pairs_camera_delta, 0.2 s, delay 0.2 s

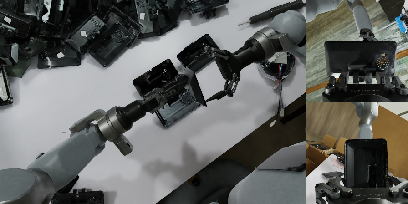R 112 -44 761, -86 50 -10, -47 -86 -20, 102. L 77 -50 763, 85 -51 -11, -1 -22 98, 54. Camera 947, 0 -32 -95

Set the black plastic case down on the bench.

R: position x=-12 y=+7 z=-3 rotation rx=-0.3 ry=-0.4 rz=+0.1 grip=-34 | L: position x=+0 y=+0 z=+0 rotation rx=+0.0 ry=+0.0 rz=+0.1 grip=-35
